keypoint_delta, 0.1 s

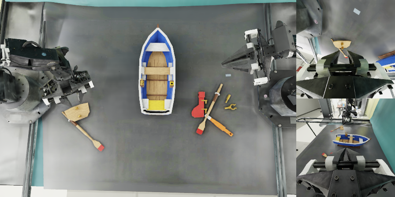R 208 641 217, -93 34 -11, -12 -2 99, 3. L -268 735 126, -3 94 -35, 89 18 41, 26. Camera 816, -3 98 18, 100 3 0

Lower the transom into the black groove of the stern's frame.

R500500500500500495499500504 L497510500487498494496496498
